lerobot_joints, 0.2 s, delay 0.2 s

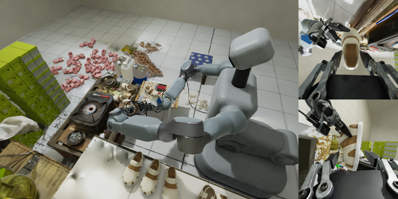R joints -3 72 -70 83 41 31 35, 579 202 221, 65 70 30, 68 -71 18, 79. L joints -72 -44 130 -78 79 -7 -56, 582 216 265, 26 -73 -63, 87 46 -18, 53. Camera 220 738 1093, 24 -59 -77, -93 -37 0
{"right_j1.pos": -2.6, "right_j2.pos": 71.9, "right_j3.pos": -69.6, "right_j4.pos": 82.6, "right_j5.pos": 41.4, "right_j6.pos": 31.1, "right_j7.pos": 35.5, "right_grip.pos": 78, "left_j1.pos": -71.6, "left_j2.pos": -44.3, "left_j3.pos": 130.5, "left_j4.pos": -77.7, "left_j5.pos": 78.6, "left_j6.pos": -6.6, "left_j7.pos": -55.7, "left_grip.pos": 52}

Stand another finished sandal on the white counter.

{"right_j1.pos": -3.3, "right_j2.pos": 70.2, "right_j3.pos": -70.2, "right_j4.pos": 84.5, "right_j5.pos": 40.1, "right_j6.pos": 31.4, "right_j7.pos": 36.6, "right_grip.pos": 79, "left_j1.pos": -71.4, "left_j2.pos": -43.7, "left_j3.pos": 129.6, "left_j4.pos": -77.6, "left_j5.pos": 79.4, "left_j6.pos": -7.0, "left_j7.pos": -55.6, "left_grip.pos": 11}
